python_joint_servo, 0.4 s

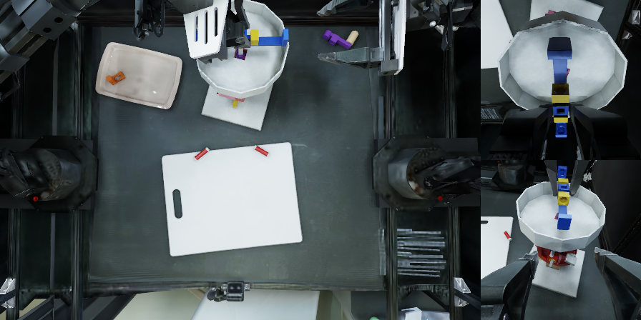R joints -66 -17 33 77 61 -105, 233 -151 298, 0 94 -34, 99 4 10, 61. L joints 31 20 -36 -12 82 -152, 232 -18 295, 0 -42 -91, 100 1 0, 18. Camera 15 -8 701, 3 -1 -100, 0 -100 1
right.servo_j([-1.153, -0.291, 0.569, 1.349, 1.073, -1.835])
right.gripper.move(0.061)
left.servo_j([0.543, 0.356, -0.637, -0.206, 1.439, -2.649])
left.gripper.move(0.018)

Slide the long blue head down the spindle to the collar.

right.gripper.move(0.062)
left.servo_j([0.548, 0.375, -0.635, -0.203, 1.448, -2.645])
left.gripper.move(0.000)
